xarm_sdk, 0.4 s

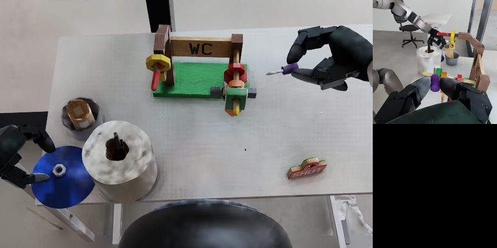R 380 -144 202, -23 94 -25, 97 24 -1, 12, tips -13 77 129, -13 98 127, -50 44 61. L 279 287 57, -4 -71 -70, 100 -6 0, 42, tips 29 60 122, 32 110 128, 53 42 46. Camera -8 5 766, 46 3 -89, 1 -100 -3
right.set_servo_cartesian([379.7, -144.1, 202.1, -177.9, -75.4, 101.7])
right.set_gripper_position(106)
right.move_thumb(-12.9, 77.1, 128.8)
right.move_index(-13.0, 97.8, 126.9)
right.move_middle(-50.0, 43.9, 61.3)
left.set_servo_cartesian([279.0, 286.8, 56.6, -179.6, 45.2, 87.0])
left.set_gripper_position(376)
left.move_thumb(29.4, 59.9, 122.4)
left.move_index(32.4, 110.3, 128.0)
left.move_middle(52.8, 41.5, 46.1)

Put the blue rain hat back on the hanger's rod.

right.set_servo_cartesian([379.7, -144.2, 202.1, -177.8, -75.4, 101.6])
right.set_gripper_position(0)
right.move_thumb(-12.9, 77.3, 128.7)
right.move_index(-13.2, 98.2, 127.0)
right.move_middle(-50.0, 43.9, 61.2)
left.set_servo_cartesian([275.0, 288.8, 52.6, -178.4, 44.5, 87.7])
left.set_gripper_position(360)
left.move_thumb(29.2, 60.5, 122.3)
